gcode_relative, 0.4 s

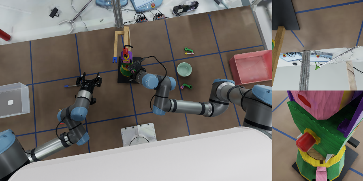R 475 -42 248, 45 23 -86, 44 -90 -1, 17. L 494 219 344, 84 -19 -50, 22 98 0, 82. Camera 155 -8 1347, 18 -3 -98, -18 -98 -1

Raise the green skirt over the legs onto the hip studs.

T1 G91 G1 X-1.5 Y3.9 Z0.1 A-0.4 B0.0 C-3.4 S0.4
T2 G91 G1 X0.0 Y0.0 Z0.0 A0.0 B0.0 C0.0 S81.7
